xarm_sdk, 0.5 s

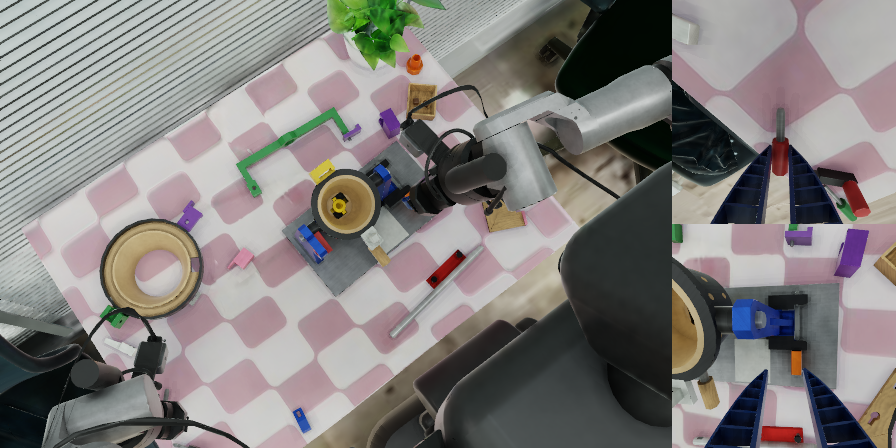R 327 -89 91, 30 18 -94, 8 -98 -16, 35. L 285 466 31, -3 3 -100, -61 -79 0, 15. Camera 153 208 1120, 20 -15 -97, -59 -81 0
right.set_servo_cartesian([326.8, -88.8, 90.7, -170.2, -18.3, 1.8])
right.set_gripper_position(291)
left.set_servo_cartesian([284.6, 466.0, 30.9, -179.9, 2.4, -37.7])
left.set_gripper_position(127)

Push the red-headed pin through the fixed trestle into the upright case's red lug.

right.set_servo_cartesian([276.8, -15.6, 92.4, -135.7, -27.5, -6.8])
right.set_gripper_position(295)
left.set_servo_cartesian([305.1, 363.7, 70.9, -180.9, -0.8, -54.5])
left.set_gripper_position(0)
